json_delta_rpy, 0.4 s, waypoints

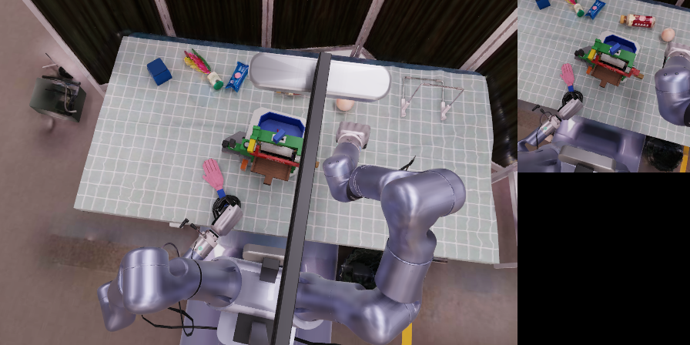R 383 -159 241, -21 33 -92, 96 -13 -27, 36, tips -30 93 115, -48 121 138, -41 79 80, -55 82 68, -71 77 58. L 258 168 18, 70 35 -62, 49 -87 6, 21, tips 9 101 118, 30 116 147, 33 77 94, 46 80 80, 63 78 73. Camera 20 15 1177, 28 4 -96, 14 -99 0

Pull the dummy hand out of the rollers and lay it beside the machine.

{"right": {"position": {"x": -0.3, "y": 0.1, "z": -0.2}, "rotation": {"roll": 0.0, "pitch": 0.0, "yaw": -0.1}, "grip": 0.41, "thumb": {"thumb_x": 0.3, "thumb_y": 0.3, "thumb_z": -0.6}, "index": {"index_x": 0.1, "index_y": -0.8, "index_z": -0.2}, "middle": {"middle_x": 0.1, "middle_y": 0.0, "middle_z": -0.1}}, "left": {"position": {"x": 0.0, "y": 1.3, "z": -0.2}, "rotation": {"roll": 0.1, "pitch": -0.4, "yaw": 0.0}, "grip": 0.43, "thumb": {"thumb_x": 1.5, "thumb_y": -2.4, "thumb_z": 5.2}, "index": {"index_x": 0.4, "index_y": 9.6, "index_z": 3.0}, "little": {"little_x": -0.1, "little_y": 0.0, "little_z": -0.1}}}
